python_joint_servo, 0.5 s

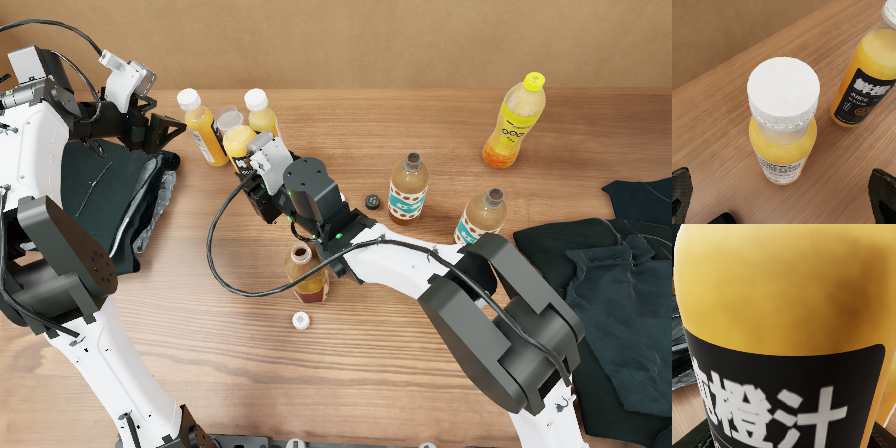R joints 46 124 79 35 -4 0, 434 193 182, 65 73 -20, 74 -67 -1, 52. L joints 24 133 123 -52 45 52, 542 367 186, 60 -51 -62, -64 -77 1, 85. Camera 49 8 752, 44 7 -89, 4 -100 -6
right.servo_j([0.798, 2.173, 1.373, 0.609, -0.061, 0.001])
right.gripper.move(0.052)
left.servo_j([0.413, 2.321, 2.142, -0.900, 0.788, 0.909])
left.gripper.move(0.085)

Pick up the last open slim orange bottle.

right.servo_j([1.100, 2.316, 1.581, 0.659, 0.787, 0.051])
right.gripper.move(0.033)
left.servo_j([0.413, 2.328, 2.148, -0.906, 0.786, 0.909])
